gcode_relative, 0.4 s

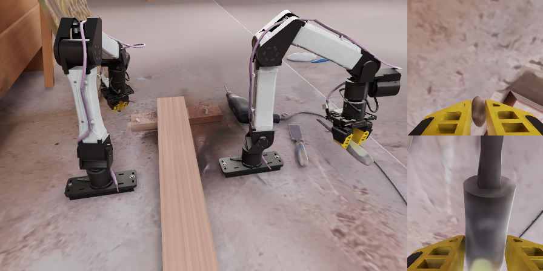R -84 -495 119, -21 -5 -98, 7 -100 3, 32. L 355 189 73, 25 15 -96, 48 -88 -1, 12. Camera -666 57 632, 80 -16 -58, -20 -98 0

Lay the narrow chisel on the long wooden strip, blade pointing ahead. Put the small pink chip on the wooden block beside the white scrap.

T1 G91 G1 X52.3 Y15.4 Z4.3 A-0.1 B0.0 C-0.5 S20.2
T2 G91 G1 X-4.8 Y-49.0 Z3.5 A-0.2 B0.1 C-10.2 S8.8
